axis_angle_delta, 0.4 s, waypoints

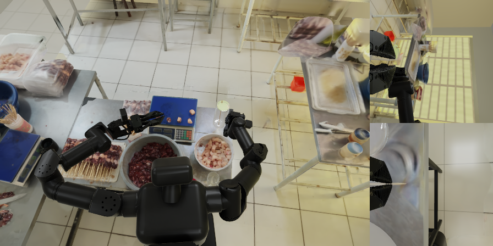R 537 -359 15, 3 14 -99, -98 19 -1, 2. L 457 45 429, 32 -94 -6, -95 -32 4, 13. Camera -180 -44 1427, 51 -2 -86, -6 -100 -1

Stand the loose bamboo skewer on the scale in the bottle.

right position: -0.5 -1.9 2.4; rotation: -0.01 0.04 -1.00 9.7; gripper: 0.0
left position: 0.0 0.0 0.0; rotation: -0.40 0.26 -0.88 0.1; gripper: 1.4
